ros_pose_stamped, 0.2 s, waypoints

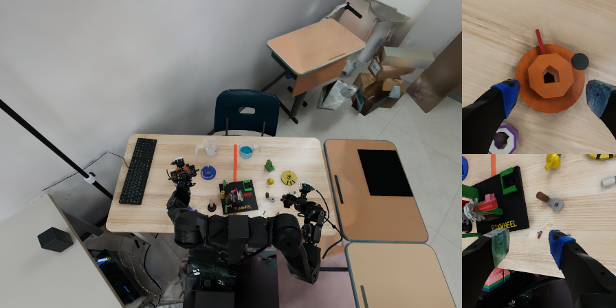R 215 -237 208, 56 33 -76, -1 -91 -41, 36. L 421 296 41, 65 26 -71, 37 -93 1, 62. Camera -172 31 1268, 50 0 -87, 3 -100 2
right_pose: {position: {x: 0.2152, y: -0.2375, z: 0.2080}, orientation: {x: -0.935, y: 0.068, z: -0.287, w: 0.198}}
right_gripper: {position: 0.0363}
left_pose: {position: {x: 0.4206, y: 0.2960, z: 0.0411}, orientation: {x: -0.908, y: -0.177, z: -0.373, w: 0.069}}
left_gripper: {position: 0.0622}

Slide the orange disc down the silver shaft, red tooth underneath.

right_pose: {position: {x: 0.2149, y: -0.2376, z: 0.2079}, orientation: {x: -0.935, y: 0.068, z: -0.287, w: 0.197}}
right_gripper: {position: 0.0372}
left_pose: {position: {x: 0.4248, y: 0.2989, z: 0.0354}, orientation: {x: -0.910, y: -0.174, z: -0.370, w: 0.072}}
left_gripper: {position: 0.0623}
